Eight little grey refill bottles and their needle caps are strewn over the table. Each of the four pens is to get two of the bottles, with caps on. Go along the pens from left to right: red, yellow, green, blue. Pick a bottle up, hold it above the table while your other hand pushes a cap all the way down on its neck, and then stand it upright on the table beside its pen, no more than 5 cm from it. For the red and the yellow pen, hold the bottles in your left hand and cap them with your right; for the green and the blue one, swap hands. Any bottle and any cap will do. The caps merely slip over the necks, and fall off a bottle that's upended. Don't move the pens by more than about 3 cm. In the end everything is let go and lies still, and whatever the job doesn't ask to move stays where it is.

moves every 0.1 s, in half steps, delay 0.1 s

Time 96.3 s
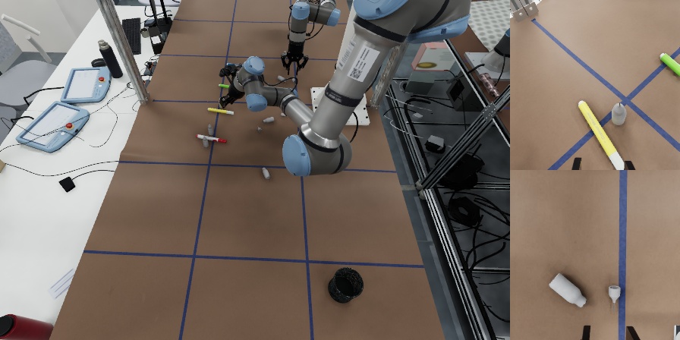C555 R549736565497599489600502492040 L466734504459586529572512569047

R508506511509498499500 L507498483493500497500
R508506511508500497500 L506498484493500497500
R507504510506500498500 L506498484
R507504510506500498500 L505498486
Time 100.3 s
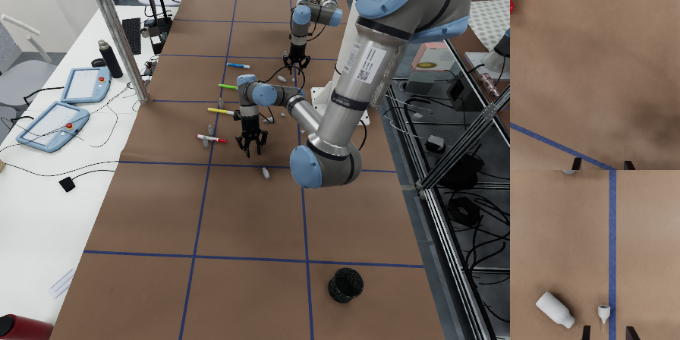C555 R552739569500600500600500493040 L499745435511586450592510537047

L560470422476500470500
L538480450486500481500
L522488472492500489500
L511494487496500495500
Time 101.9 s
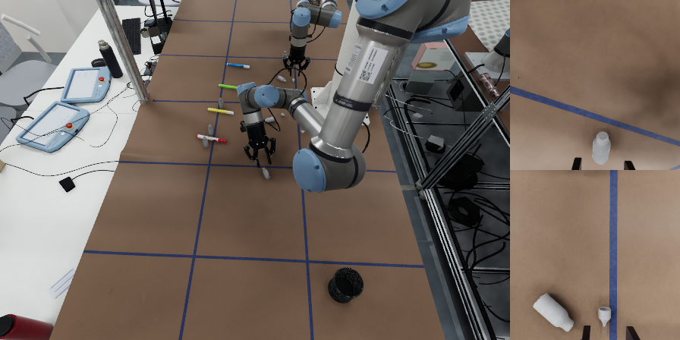C555 R552742569500600500600500493040 L509742421523577440593500536047

R498538501 L508528477
R500538500 L510528476
R500536500 L508528477
R499534498 L509526479
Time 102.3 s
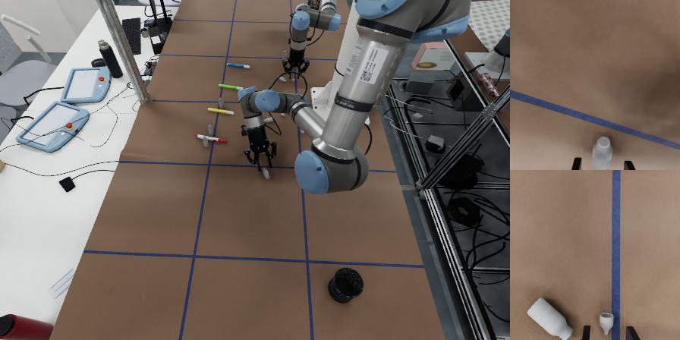C555 R552746569500600500600500493040 L510746418523577440593500536047

R499530498 L507524483
R499524498 L507520485
R500518500 L505516489
R500514500 L503512490
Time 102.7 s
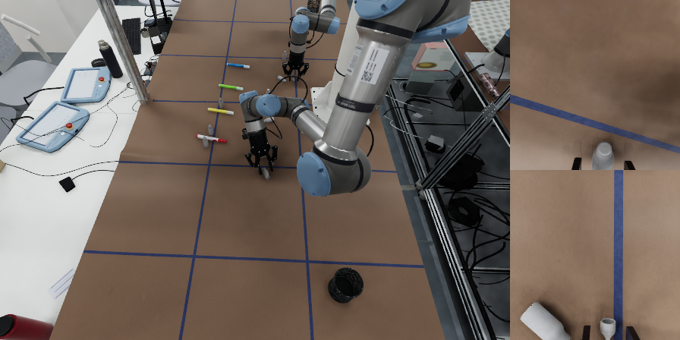C555 R552749569500600500600500493040 L511748416523577440593500536047

R500510500500500500460 L503508493499500498460
R500508500500500500460 L501506494499500498460
R500504500500500500460 L500504497499500498460
hold
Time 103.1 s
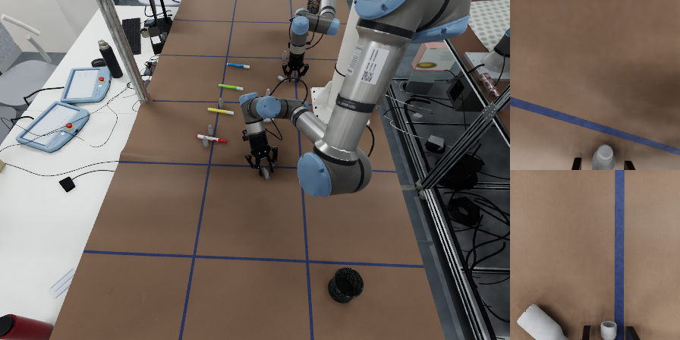C555 R552751569500600500600500493036 L511750415523577440593500536041

R499502498500500500468 L500502500500500500466
R499502498500500500481 L500500500500500500480
R499502498500500500485 L500500500500500500480
R500500500500500500485 L500500500500500500480
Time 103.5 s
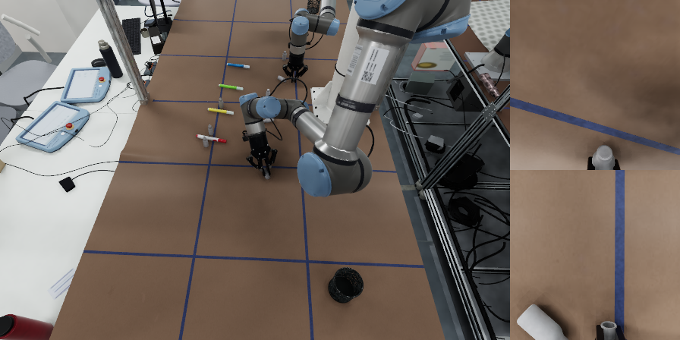C555 R552751569500600500600500493015 L511750415523576440593500536020

R500496500500500500485 L500496500
R501494502 L500492500
R501484502 L500484500
R501476502 L500476500
R501468502 L500468500
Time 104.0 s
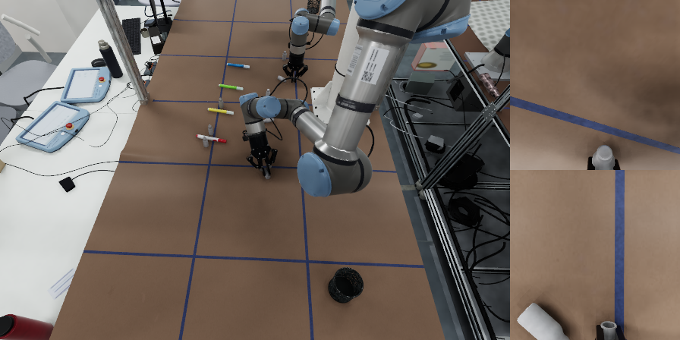C555 R552750569500600500600500493015 L511749415523576440593500536020

R498464501 L499464498
R498462501 L499462498
R497460502 L499460498
R498460501 L499460498
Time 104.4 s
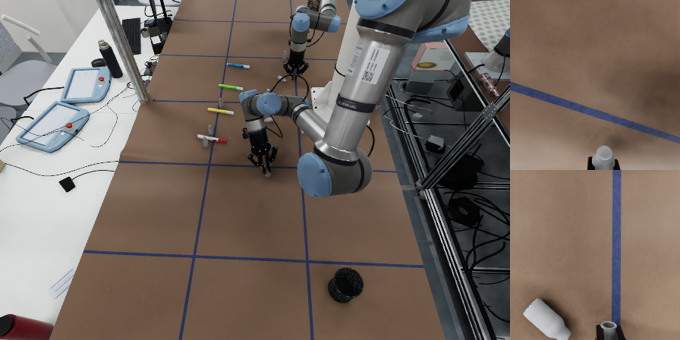C555 R552747569500600500600500493015 L511745416523576440593500536020

R498460501 L499460498
R498470501 L499470498
R498478501 L499478498
R498486501 L499486498
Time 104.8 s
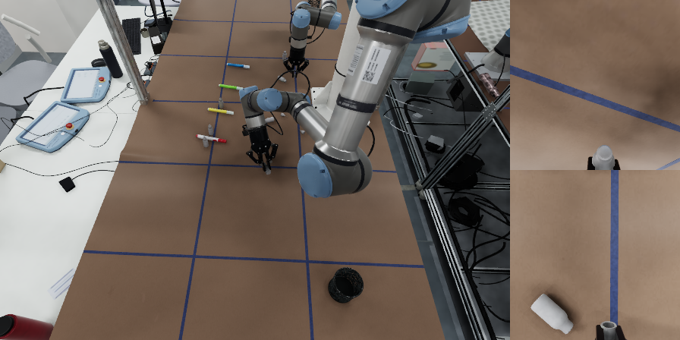C555 R552742569500600500600500493015 L511741416523576440593500536020

R500492503 L498492497
R500496503 L498494497
R498496501 L498496497
R498498501
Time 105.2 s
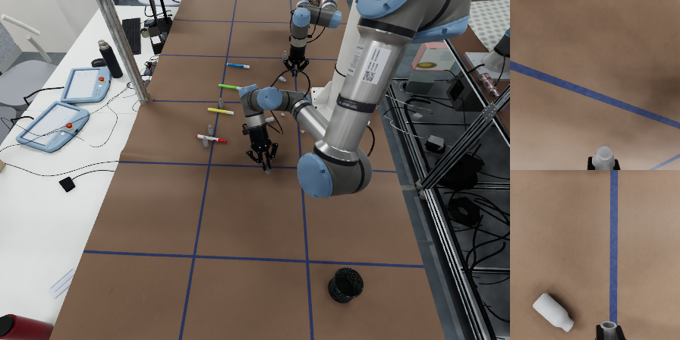C555 R552741569500600500600500493015 L511740416523576440593500536020

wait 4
R496492495490500503490 L501496509514502495490
R493486490479500505490 L503492518530504491490
R489478485469500508490 L503488528542504487490
R487472482463500510490 L502484533553506484490
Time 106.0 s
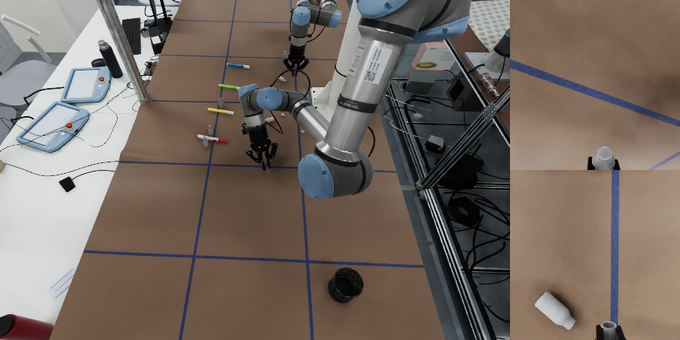C555 R552740568500600496600500493015 L511739416524579444593497536020

R486468481460500509490 L502482538556506485490
R485466479458500510490 L502482538558506485490
R485466479457500509490 L502480538559508487490
R485466479455500510490 L502480538561508488490
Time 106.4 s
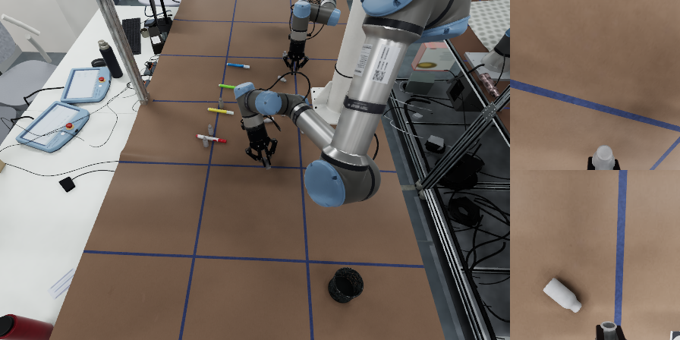C555 R550737566496598480600503493015 L511738420529588462593483531020

R484466482455500510490 L502478538562510490490
R484468482457500512490 L504478539562510490490
R484468482457500512490 L504478539563510492490
R484468482457500512490 L504478539563510494490
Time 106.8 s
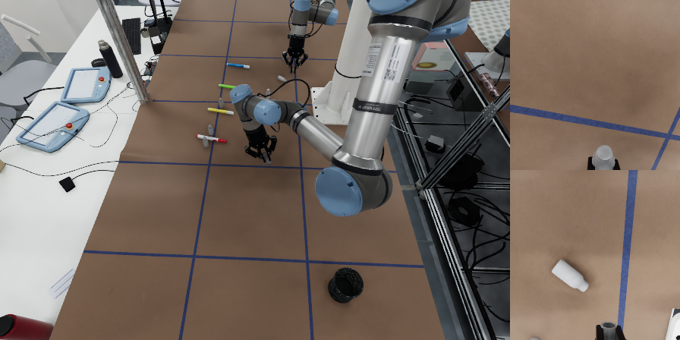C555 R549733563492592462600506493015 L511735424532593484593472522020

R484468482455500510490 L502478538563510494490
R484468482455500510490 L501478536562510497490
R486468483457500509490 L501478536560510498490
R486468483457500509490 L503476535562508500490
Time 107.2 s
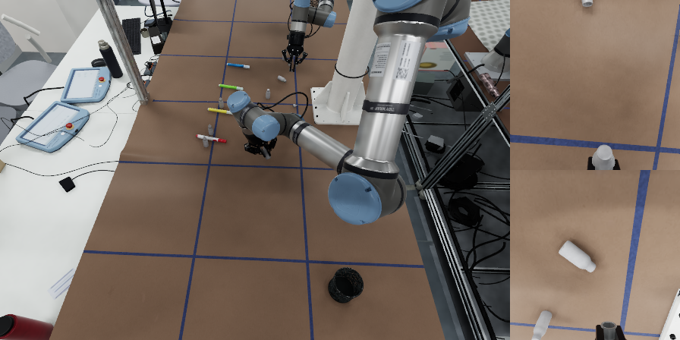C555 R547729561488583446599509491015 L511733429534594508593466510020

R489476488469500508490 L503482525547506501490
R493484493477500506490 L504488516532504499490
R495492496488500504490 L503492508517502500490
R497496500494500502490 L502496503507502500490
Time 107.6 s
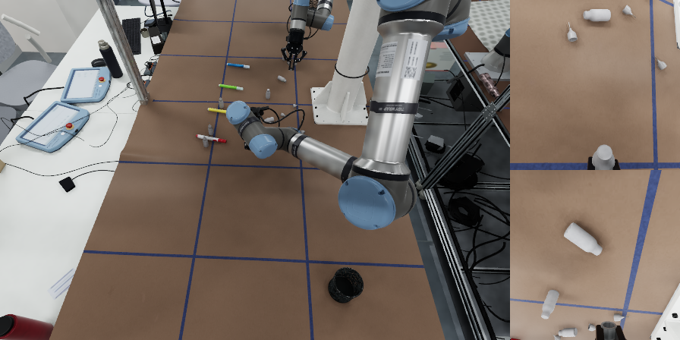C555 R545725559485574434599511490015 L511730433534590526594465500020

hold
hold
hold
L498504504501500502490
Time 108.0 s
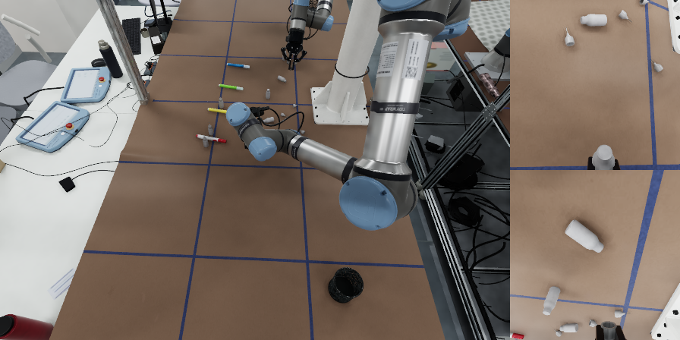C555 R545725559485573433599511490015 L512730433534590528594465499020

L493508517504502502490
L485514541507502507490
L475520572513506511490
L469526604519508516490
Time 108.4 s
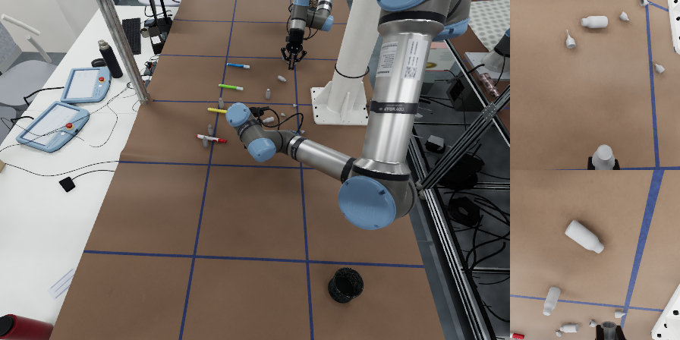C555 R545725559485573433599511490015 L511731435533590529594466498020

L462530636524510520490
L460530664531510522490
L463526692536510523490
L468518715542510524490
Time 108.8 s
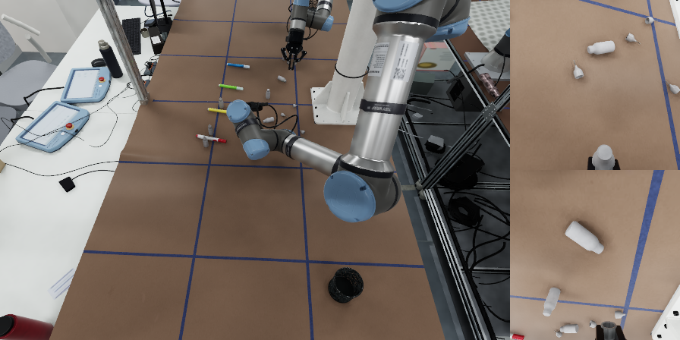C555 R545725559485573433599511490015 L506734449528589537596474491020

L478508733548508522490
L490494746554506520490
L503480754559506517490
L516466755562504514490
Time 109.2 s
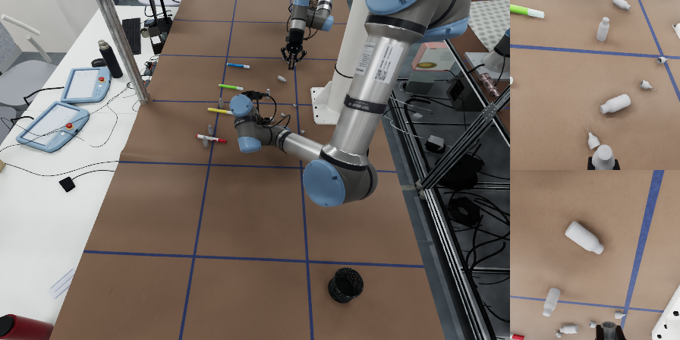C555 R545725559485573433599511490015 L503736476521583552598486484020

L528452748564504510490
L541440734563502506490
L549432719563502502490
L554428695558502498490
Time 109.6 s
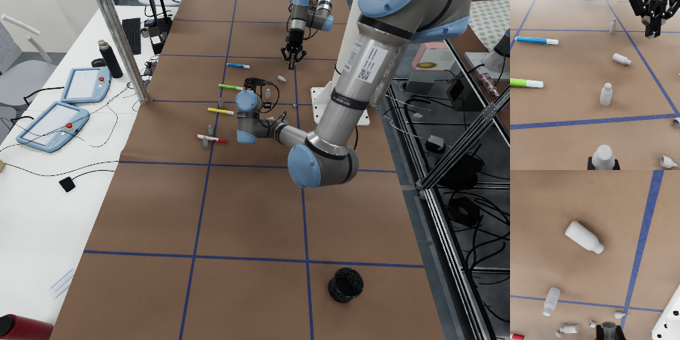C555 R545725559485573433599511490015 L505731506518567572598496479020

L555426670554502496490
L553432642545502494490
L545440613538502495490
L534454581528502495490
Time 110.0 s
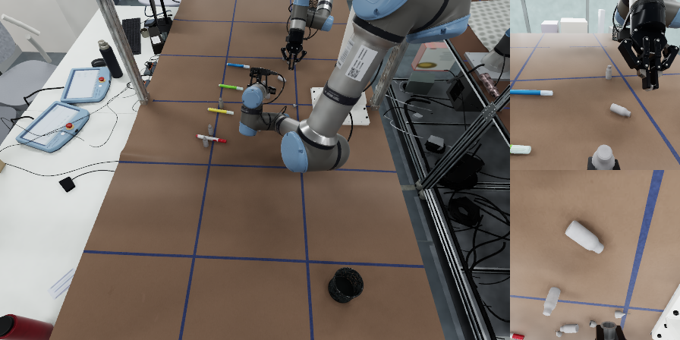C555 R545725559485573433599511490015 L511723526519549585598500478020

L523470552518500497490
L515482531510500497490
L508490519
L505494511
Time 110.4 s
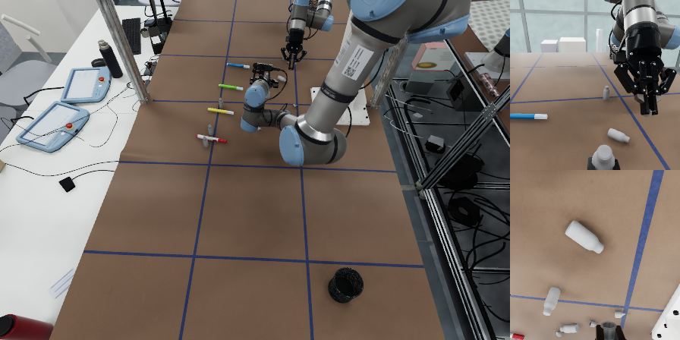C555 R545725559485573433599511490015 L514718534520541589597500477020

L504496509
L503498508
L502498506
L501500504
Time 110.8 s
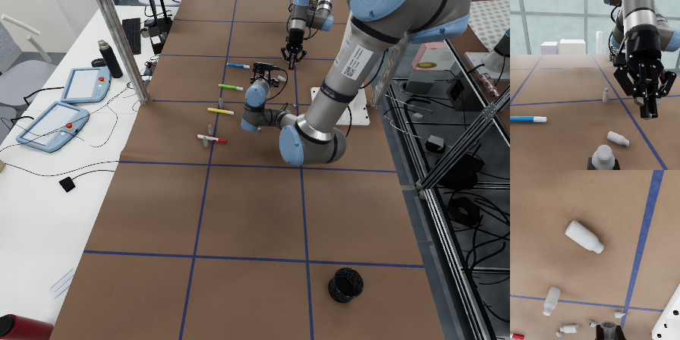C555 R545725559485573433599511490015 L515718534521540589597500478020

hold
hold
R494498492496500501490
R477490468487502502490
R453478435472502505490
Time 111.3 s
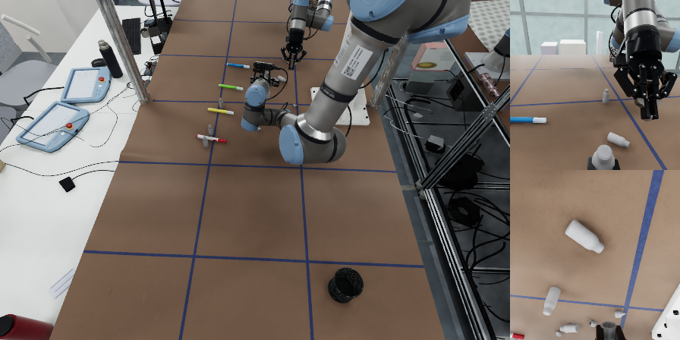C555 R545725559485572433599511490015 L515718535521540589597500478020

R427460402457502509490
R406440376443502514490
R392420363434502515490
R386404363430500516490
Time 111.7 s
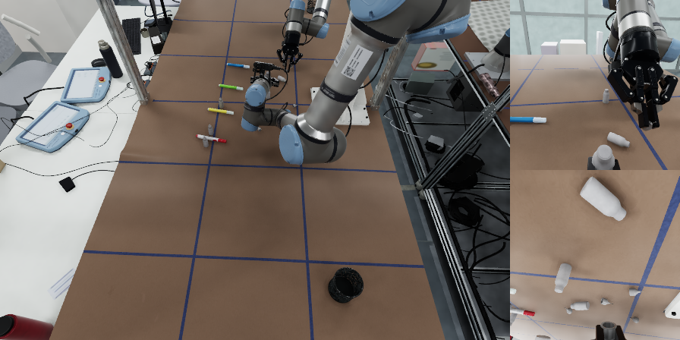C555 R537721548482560422598513487015 L515718535521540589597500478020

R390398375431498517490
R404402397440498516490
R426420425453498514490
R452444453470498509490
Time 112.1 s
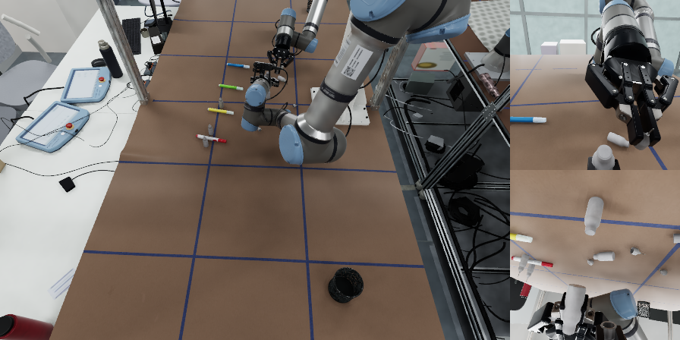C555 R524709533479535409597515483015 L515718535521540589597500478020

R471466474482498506490
R486484488490498503490
R494492495
R496498498
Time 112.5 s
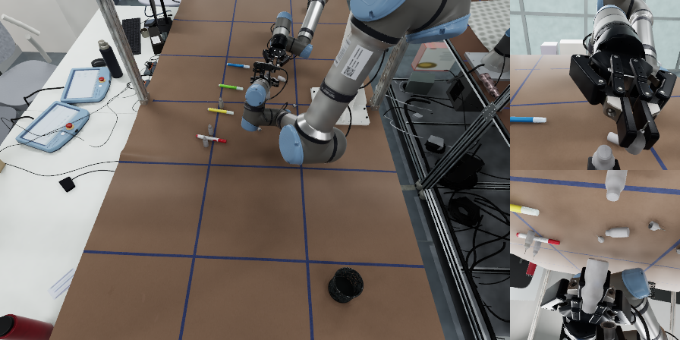C555 R520704529479525406597517483015 L515718535521540589597500478020

hold
hold
hold
hold
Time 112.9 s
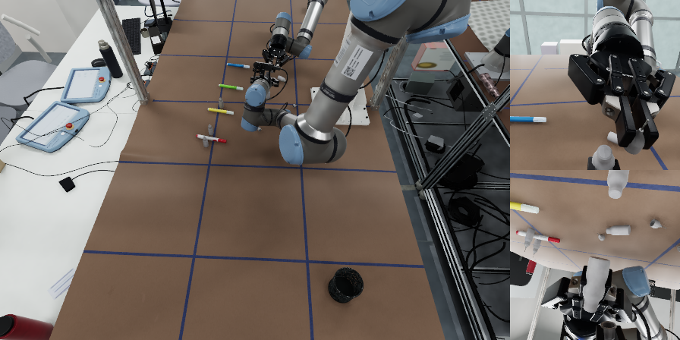C555 R519704528479524405597516483015 L515718535521540589597500478020

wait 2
R498504501505498511490
R497508502511496522490
R492512503513492532490
R491512504516490540490
R488512504515490541490
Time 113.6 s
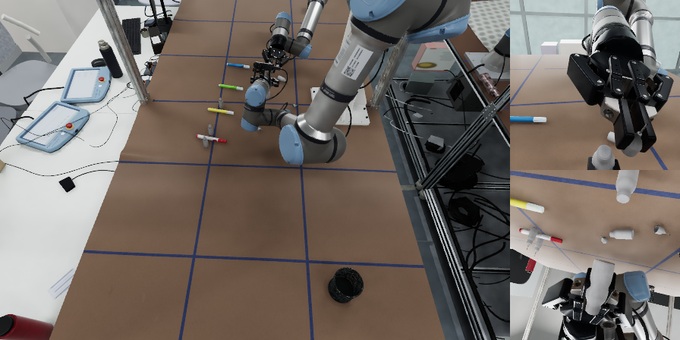C555 R519705529479526406596524485015 L515718535521540589597500478020

R486512505514490539490
R489508505509492530490
R488508504508494521490
R488504504504496512490
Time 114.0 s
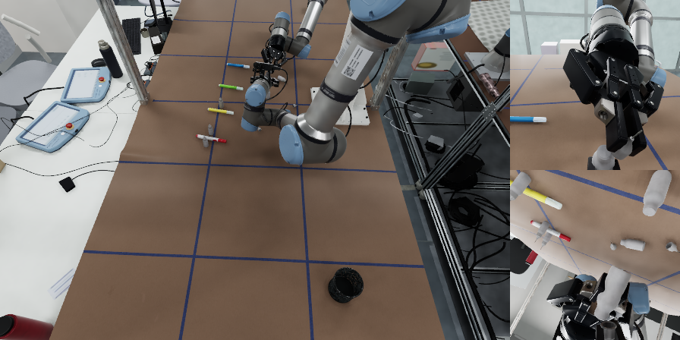C555 R518706529478527406591540490015 L515718535521540589597500478020

R490504503502498506490
R490502503
R490502503
R492502503
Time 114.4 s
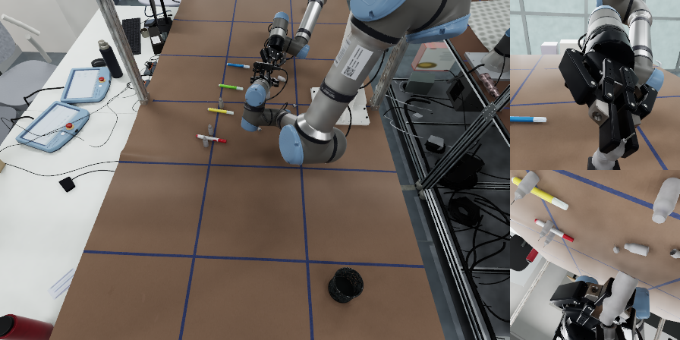C555 R516707530478528406590543492015 L515718535521540589597500478020

R492502503
R492502503
R494502502
R494502502
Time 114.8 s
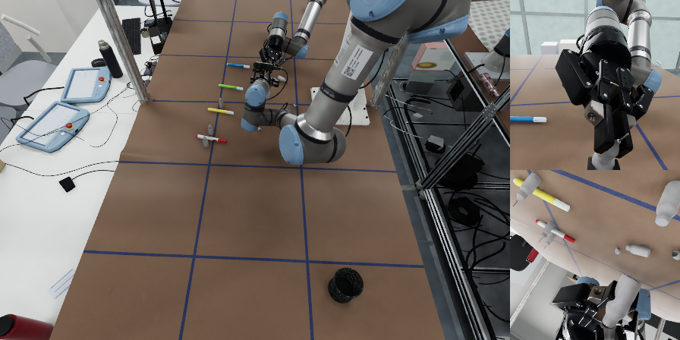C555 R515707530478528406590543492015 L515718535521540589597500478020

R494504502
R494504502500502497490
R492506503498502494490
R492506503495506479490
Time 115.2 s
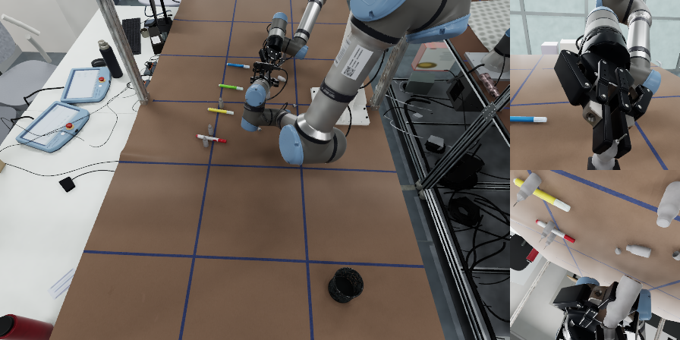C555 R515707530479528406590543492015 L515718535520540589597500478020

R491506504493510466490
R491506504494510467490
R491506504492514459490
R492508506492514454490
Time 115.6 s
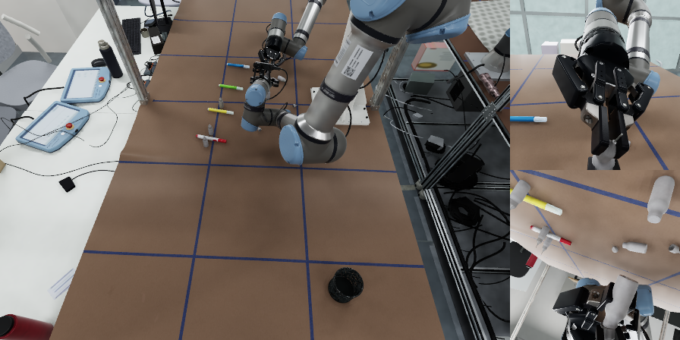C555 R514707530479527406594533489015 L515718535520541589598500478020

R494508505489516451490
R494508505489516447490
R498508504490514455490
R500508503493512466490
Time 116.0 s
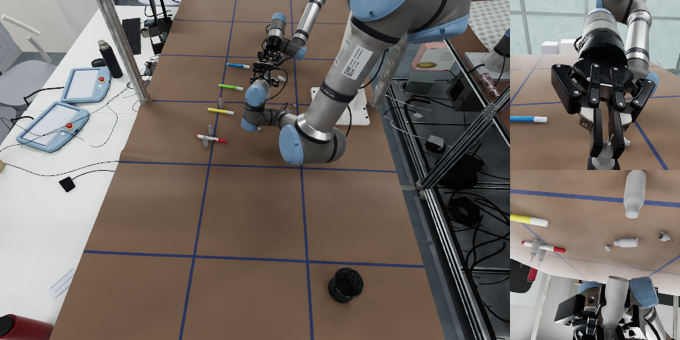C555 R514708530479527406597513482015 L515718535520541589598500478020

R500506503495508476490
R501504502498506487490
R501504502500502493490
hold
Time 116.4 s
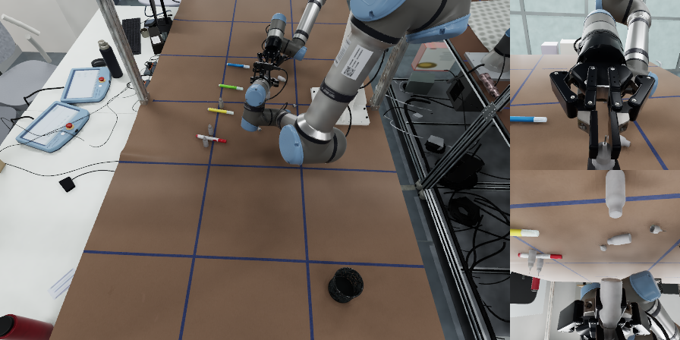C555 R514708531479527406598501478015 L515718535520540589597500478020

hold
hold
hold
R500502500
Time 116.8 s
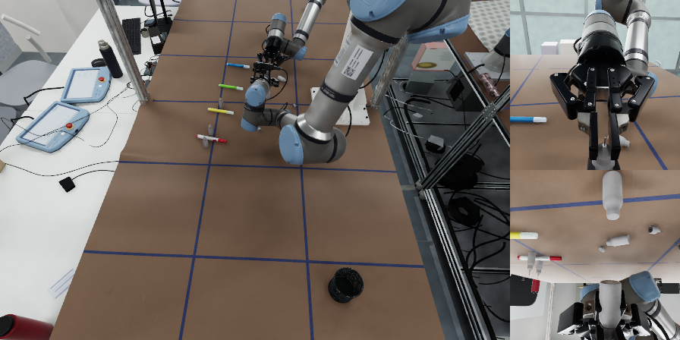C555 R514709531479528406597500478015 L515718535521540589597500478020

R500504500
R501504502
R501504502
R500504500
R500504500500500500532
R500504500500500500532
R500502500500502500532
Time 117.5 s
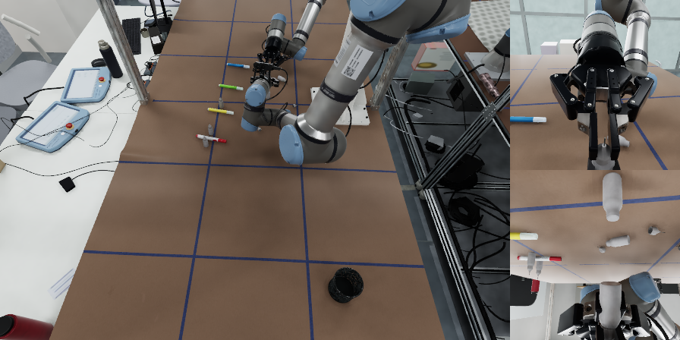C555 R514709531479528406598500478015 L515718535521540589597500478020

R502500499500502500532
R502492503500500500529
R505482506500500500515
R505472511
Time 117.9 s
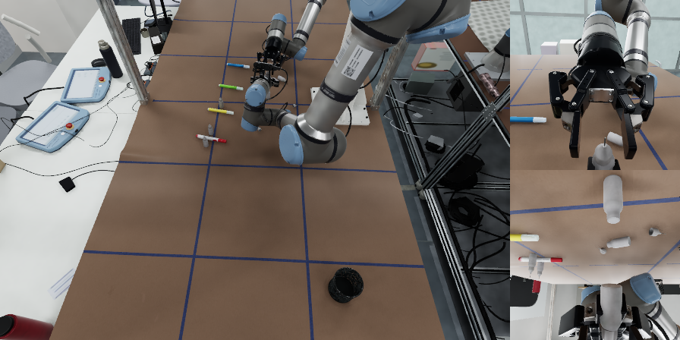C555 R514710531478528407597500477046 L515718535521540589597500477020

R505466514
R502462513
R501460512
R501468509
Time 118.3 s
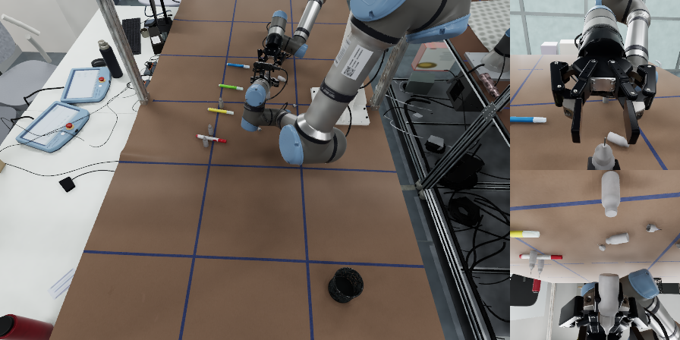C555 R514706533478529407597500477047 L515718535521540589597500478020

R501478504
R500486503
R500492500
R500494500
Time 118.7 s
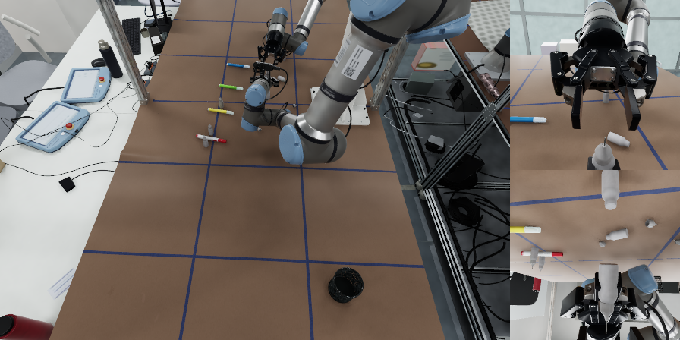C555 R515704534478529407597500477047 L515718535521540589597500478020

R500494500
R500496500
L491504501499496498490
L467516502494482495490
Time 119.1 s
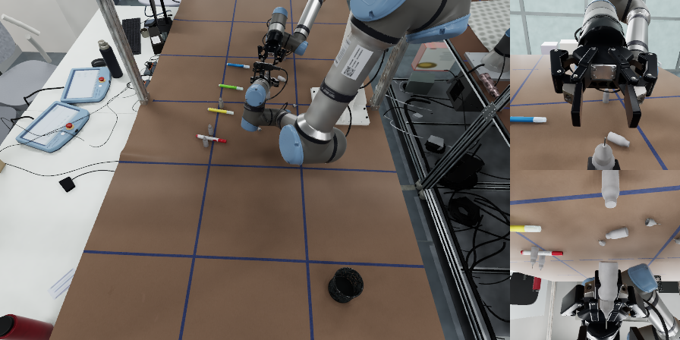C555 R515703534478528407597500477047 L515718535520540589597500478020

L428534503485462489490
L382556496477440482490
L338578481470416479490
L304596456466398477490
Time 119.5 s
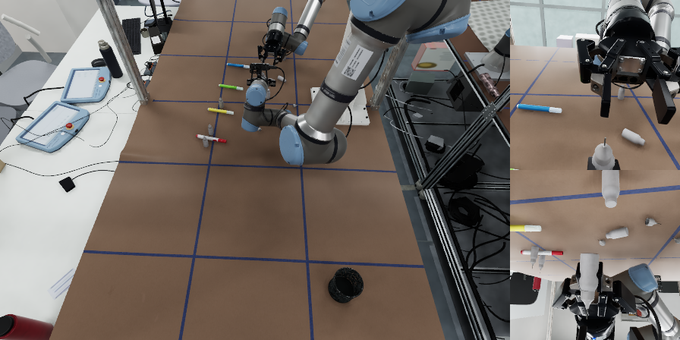C555 R515703534478528407597500477047 L507721535510544589599495491020

L280606427464384481490
L271606394465376486490
L325580407474404491490
L332570387476406498490
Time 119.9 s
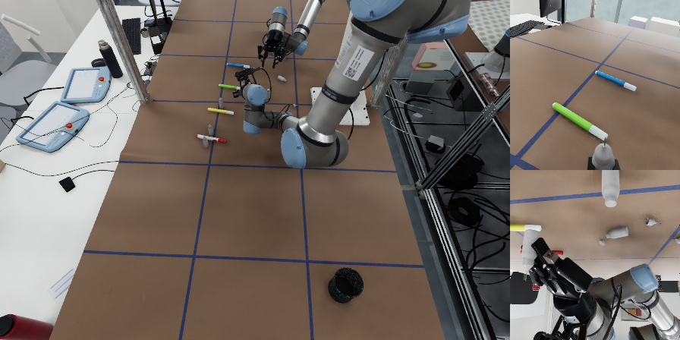C555 R515703534478528407597500477047 L482733529475558578592489537020

L347558373478412504490
L356550365479414508490
L374538369483422510490
L404526394485440511490
